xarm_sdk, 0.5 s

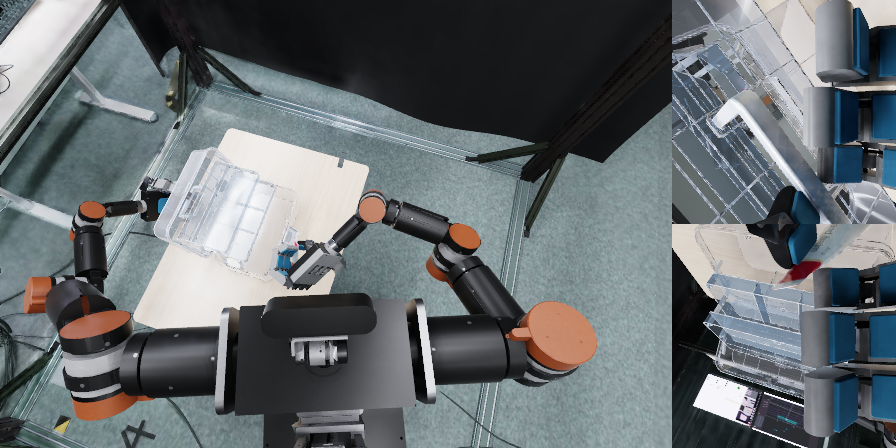R 296 94 227, 80 53 -29, 53 -84 -9, 0, tips -98 -72 131, -85 -90 120, -50 -86 90, -26 -102 85. L 511 436 128, -41 -87 28, -1 -31 -95, 0, tips -101 74 130, -86 94 121, -47 85 85, -23 101 74. Camera -9 -26 1222, 35 -1 -94, -4 -100 -1
right.set_servo_cartesian([295.8, 94.2, 226.7, -162.1, -72.0, 15.0])
right.set_gripper_position(0)
right.move_thumb(-98.3, -72.1, 131.1)
right.move_index(-85.2, -89.9, 119.9)
right.move_middle(-49.7, -86.5, 89.8)
right.move_ring(-25.8, -102.2, 85.2)
left.set_servo_cartesian([511.2, 435.5, 127.9, -73.5, 6.8, 156.6])
left.set_gripper_position(0)
left.move_thumb(-100.9, 74.4, 129.6)
left.move_index(-86.0, 94.1, 120.6)
left.move_middle(-47.4, 85.4, 85.2)
left.move_ring(-23.3, 100.6, 74.2)

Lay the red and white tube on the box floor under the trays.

right.set_servo_cartesian([295.7, 94.2, 226.7, -162.2, -71.9, 15.0])
right.move_thumb(-98.9, -71.7, 131.4)
right.move_index(-85.6, -90.5, 120.4)
right.move_middle(-49.7, -86.6, 90.2)
right.move_ring(-25.8, -102.3, 85.3)
left.set_servo_cartesian([505.6, 414.2, 127.8, -73.0, 6.8, 153.8])
left.move_thumb(-100.8, 73.9, 129.9)
left.move_middle(-47.4, 85.4, 85.4)
left.move_ring(-23.3, 100.6, 74.3)
